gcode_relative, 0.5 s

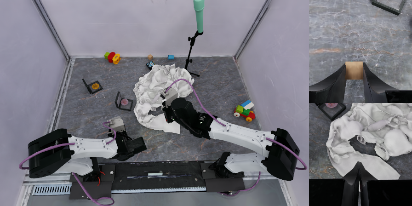R 252 -27 161, 71 50 -49, 58 -82 0, 0. L 188 198 50, 85 29 -44, 31 -95 -2, 25. Camera -144 43 902, 51 -3 -86, -3 -100 2

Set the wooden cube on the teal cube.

T2 G91 G1 X-0.3 Y0.4 Z-0.3 A0.0 B0.0 C0.0 S7.9
